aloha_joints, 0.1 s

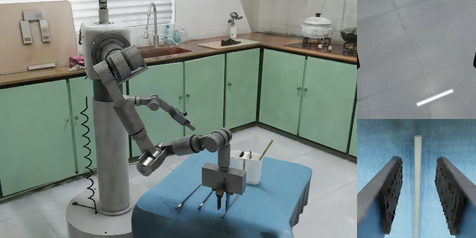R joints 115 -83 -39 -93 -13 115 79, 347 -606 40, 5 5 -100, -72 70 0, 25. L joints -81 -89 104 -96 19 41 -21, 565 427 -18, 75 2 -66, -1 -100 -4, 94. Torso joints 87. Base. Camera -249 -1911 930, 28 90 -34, 95 -30 0
[-1.420, -1.552, 1.812, -1.677, 0.325, 0.716, -0.365, 1.00, 2.014, -1.446, -0.679, -1.630, -0.219, 2.007, 1.381, 0.27, 0.087, 0.000, 0.000, 0.000]

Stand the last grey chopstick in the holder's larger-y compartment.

[-1.420, -1.552, 1.812, -1.677, 0.325, 0.716, -0.365, 1.00, 2.009, -1.456, -0.679, -1.610, -0.218, 1.976, 1.388, 0.27, 0.087, 0.000, 0.000, 0.000]
